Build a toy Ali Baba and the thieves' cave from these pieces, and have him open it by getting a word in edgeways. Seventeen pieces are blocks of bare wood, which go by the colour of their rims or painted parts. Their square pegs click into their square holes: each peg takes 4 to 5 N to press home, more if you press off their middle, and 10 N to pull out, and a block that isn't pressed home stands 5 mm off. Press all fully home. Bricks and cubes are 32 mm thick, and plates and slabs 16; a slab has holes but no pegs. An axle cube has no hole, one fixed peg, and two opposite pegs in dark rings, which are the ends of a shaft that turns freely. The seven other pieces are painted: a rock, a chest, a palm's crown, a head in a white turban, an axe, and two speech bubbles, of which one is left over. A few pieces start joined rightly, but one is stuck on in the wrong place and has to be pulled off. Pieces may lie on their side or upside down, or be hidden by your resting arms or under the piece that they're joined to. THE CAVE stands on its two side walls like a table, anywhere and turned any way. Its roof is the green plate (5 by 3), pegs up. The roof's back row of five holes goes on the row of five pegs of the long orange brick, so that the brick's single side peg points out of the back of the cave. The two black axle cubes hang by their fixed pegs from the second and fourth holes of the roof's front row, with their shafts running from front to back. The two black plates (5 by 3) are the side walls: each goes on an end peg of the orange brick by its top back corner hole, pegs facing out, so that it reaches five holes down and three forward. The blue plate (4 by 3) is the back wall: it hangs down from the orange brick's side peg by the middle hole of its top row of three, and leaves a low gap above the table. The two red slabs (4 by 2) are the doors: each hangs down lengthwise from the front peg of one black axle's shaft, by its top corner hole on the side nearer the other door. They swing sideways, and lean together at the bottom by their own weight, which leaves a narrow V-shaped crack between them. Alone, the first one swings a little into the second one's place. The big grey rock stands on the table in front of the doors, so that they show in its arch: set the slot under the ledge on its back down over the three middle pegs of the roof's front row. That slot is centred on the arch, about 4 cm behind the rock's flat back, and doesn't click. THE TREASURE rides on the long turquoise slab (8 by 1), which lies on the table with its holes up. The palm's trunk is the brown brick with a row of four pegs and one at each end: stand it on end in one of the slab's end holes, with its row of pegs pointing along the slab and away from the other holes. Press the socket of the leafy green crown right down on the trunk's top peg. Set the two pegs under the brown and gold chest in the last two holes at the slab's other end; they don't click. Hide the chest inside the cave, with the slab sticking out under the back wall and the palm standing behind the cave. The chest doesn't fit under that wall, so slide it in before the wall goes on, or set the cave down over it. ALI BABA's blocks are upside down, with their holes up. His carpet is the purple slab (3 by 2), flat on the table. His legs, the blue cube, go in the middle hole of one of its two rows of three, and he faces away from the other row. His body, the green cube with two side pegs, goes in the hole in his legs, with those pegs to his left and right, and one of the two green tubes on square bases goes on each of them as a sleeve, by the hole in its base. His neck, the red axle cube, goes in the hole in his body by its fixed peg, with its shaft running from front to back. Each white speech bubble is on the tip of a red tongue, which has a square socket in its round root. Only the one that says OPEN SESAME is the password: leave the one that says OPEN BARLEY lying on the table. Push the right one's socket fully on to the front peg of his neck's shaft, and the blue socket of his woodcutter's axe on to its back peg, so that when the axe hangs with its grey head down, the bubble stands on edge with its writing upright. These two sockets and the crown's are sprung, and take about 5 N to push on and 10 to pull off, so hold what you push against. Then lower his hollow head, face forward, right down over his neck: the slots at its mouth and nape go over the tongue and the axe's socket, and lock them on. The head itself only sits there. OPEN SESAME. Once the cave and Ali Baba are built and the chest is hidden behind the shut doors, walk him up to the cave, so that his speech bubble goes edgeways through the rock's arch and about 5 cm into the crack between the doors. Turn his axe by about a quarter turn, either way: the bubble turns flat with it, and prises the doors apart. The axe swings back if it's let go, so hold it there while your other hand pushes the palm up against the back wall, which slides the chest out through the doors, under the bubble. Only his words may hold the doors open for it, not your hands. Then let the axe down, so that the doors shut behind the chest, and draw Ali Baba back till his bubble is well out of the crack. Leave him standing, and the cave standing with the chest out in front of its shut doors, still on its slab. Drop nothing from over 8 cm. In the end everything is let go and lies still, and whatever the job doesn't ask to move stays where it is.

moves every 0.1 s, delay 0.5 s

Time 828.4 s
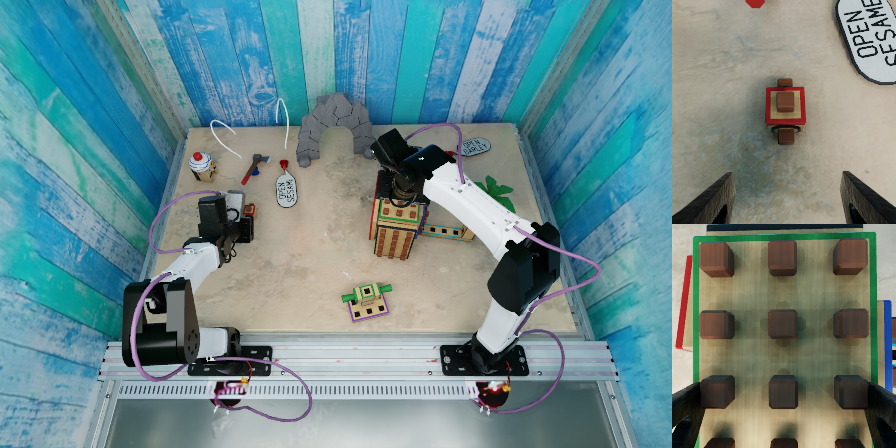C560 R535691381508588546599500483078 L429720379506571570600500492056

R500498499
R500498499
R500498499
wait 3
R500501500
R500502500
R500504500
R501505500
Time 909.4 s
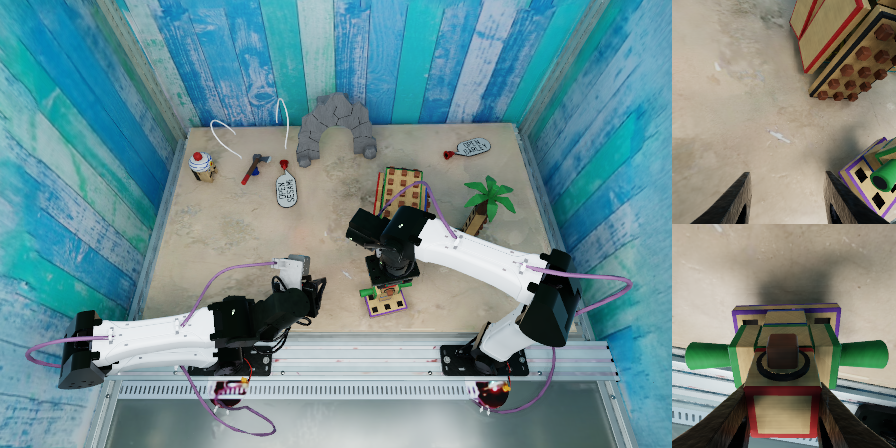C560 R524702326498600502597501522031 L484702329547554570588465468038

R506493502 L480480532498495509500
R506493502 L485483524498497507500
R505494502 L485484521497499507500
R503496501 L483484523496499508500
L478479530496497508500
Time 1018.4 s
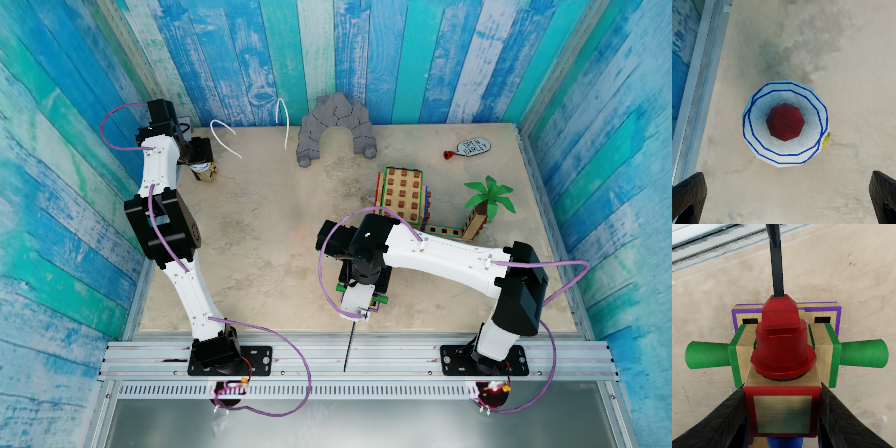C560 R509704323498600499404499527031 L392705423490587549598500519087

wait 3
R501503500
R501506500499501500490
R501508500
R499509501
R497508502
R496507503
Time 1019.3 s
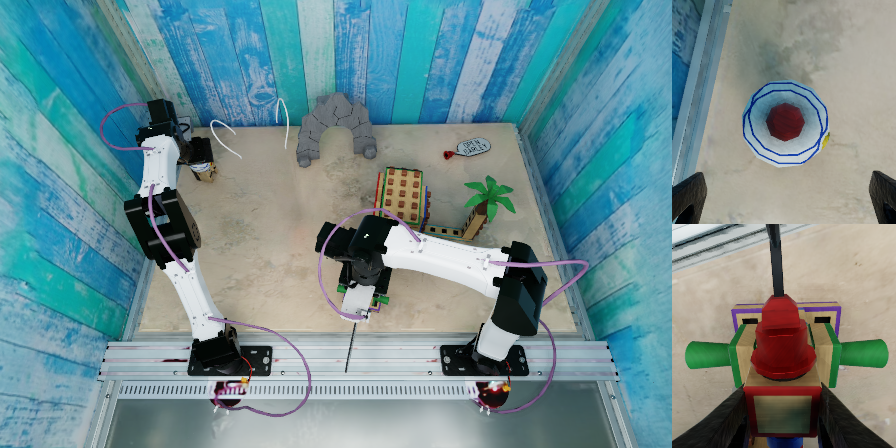C560 R510705323500600500404500527031 L392705423490587549598500519087

R496507503
R496508503
R497508502
R497507502
R496504503
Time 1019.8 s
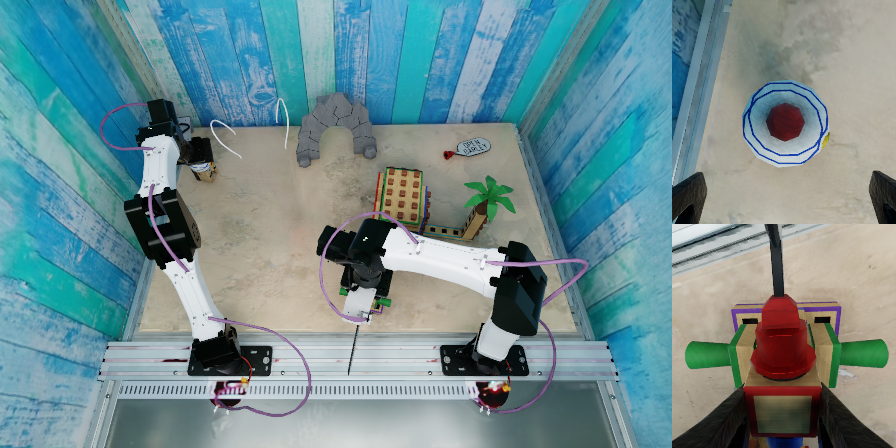C560 R511708322502600499404502527031 L392705423490587549598500519087

R496503503
R496503503
R496503503
R496503503
R496503503
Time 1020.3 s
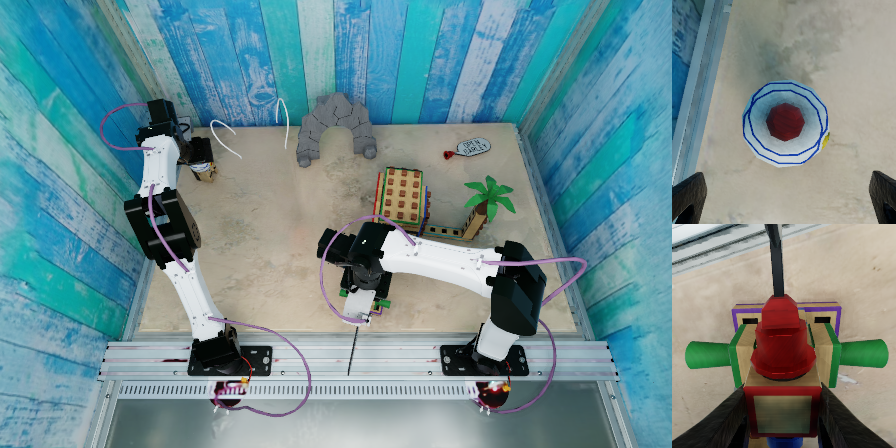C560 R511711322502600499404502527031 L392705423490587549598500519087

R497503502
R500500500500500500490
hold
R500499500
R500498500
R500497500
R500497500
R500497500
R500495499500500501526
R501494498500500501526
R501494498500500501522
R501494498
R502494498
R502494498
R502494498
R502494498
R502494498
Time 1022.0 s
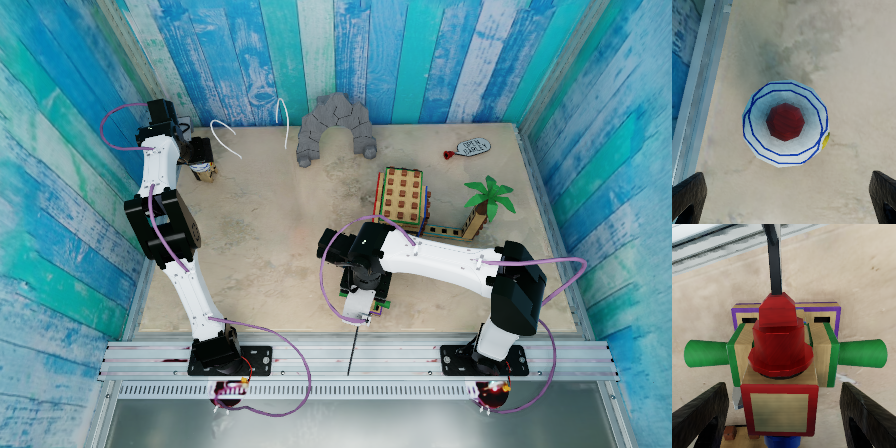C560 R511711322501600499404501526055 L392705423490587549598500519087

R502494498
R502494498
R502495498
R502496499
R502497499
R502498499
R502498499
R502499499
R502499499
R501499499
R501499499
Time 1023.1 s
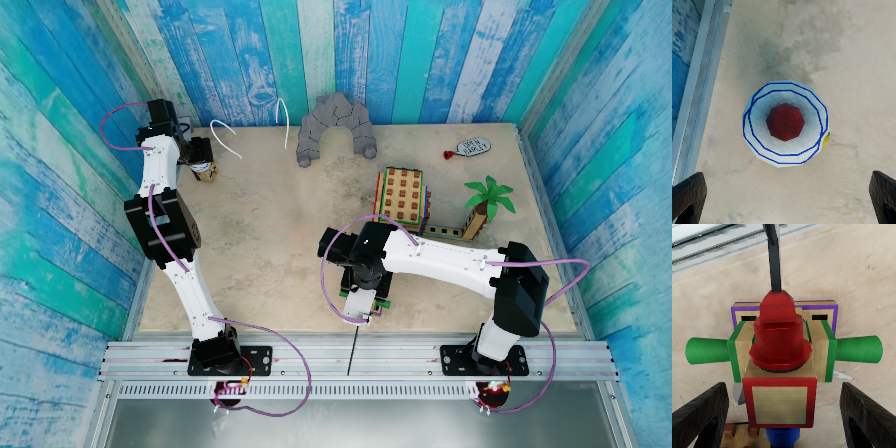C560 R511710322501600499404501526055 L392705423490587549598500519087

R501499499
hold
R501498499
hold
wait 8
L499503504500497500500
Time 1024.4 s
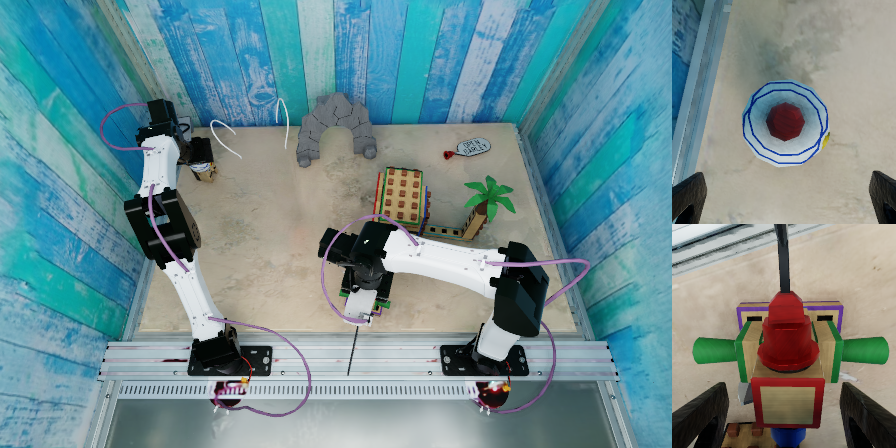C560 R511710322501600499404501526055 L392705423490587549598500519087

L499507507500495499500
L497512511500492499500
L495518515500490500500
L495523519500492500500
L497526521500495500500
L499519518
L499515516
L499512516
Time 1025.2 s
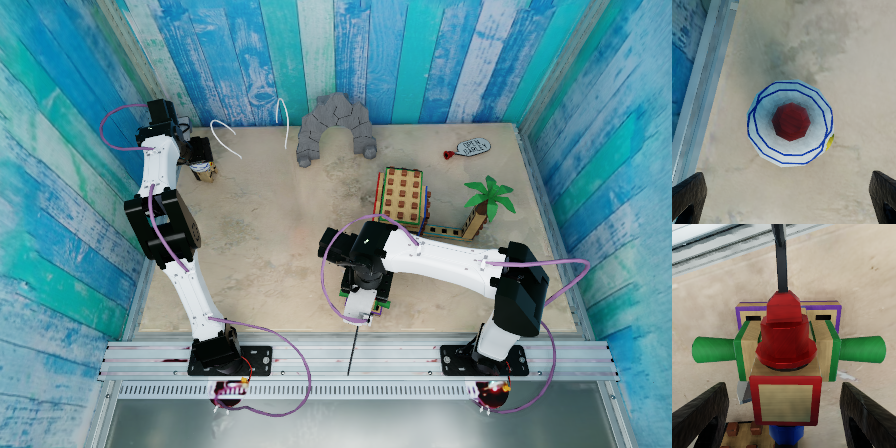C560 R511709322501600499404501526055 L391706423487587548597500525087

L499510516
L499512515
L500513514
L500512513
L500512513
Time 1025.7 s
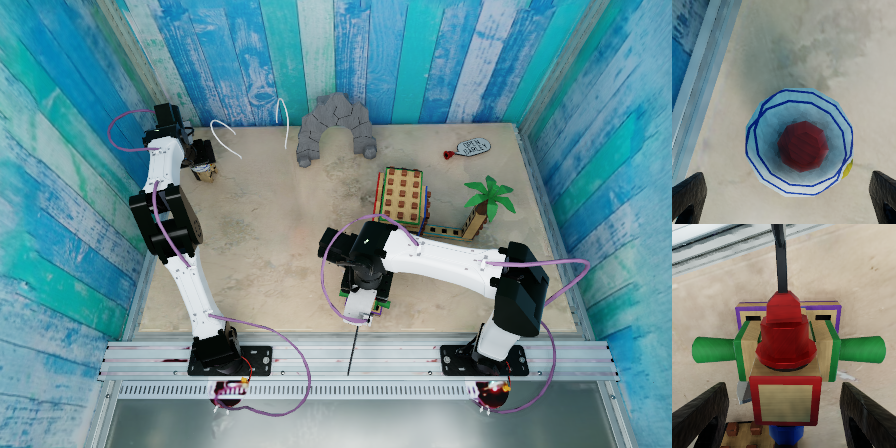C560 R511709322501600499404501526055 L390712426486587547596500529087

L500513513
L500513513
L500513513
L500511512
L501509511
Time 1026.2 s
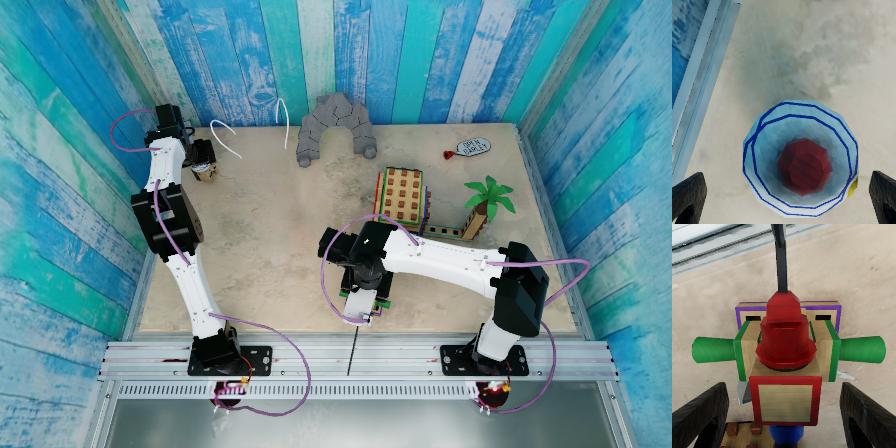C560 R511709322501600499404501526055 L389714428486587547596500529087

L501508510
L501507510
L501508509
L501508509
L501508509
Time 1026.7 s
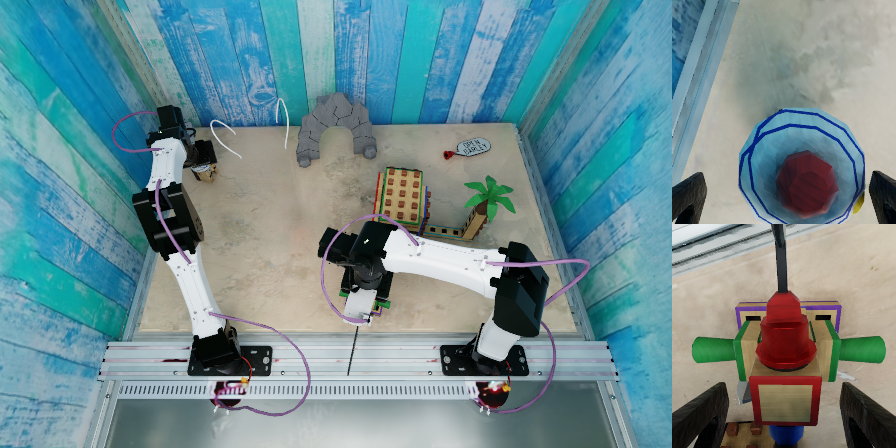C560 R511709322501600499404501526055 L389716429486587547596500529087

L501508509
L501508509
L501508509
L501509508
L501510508
L502510508
L501510508
L501510508
L501510508
L501510508
L501510508
L502510508
L502510508
L502510508
L501510508
L502510508
L502510508
L502510508
L502510508
L502510508
L502509506
L501504504
L500499502
L499496502
L499497502
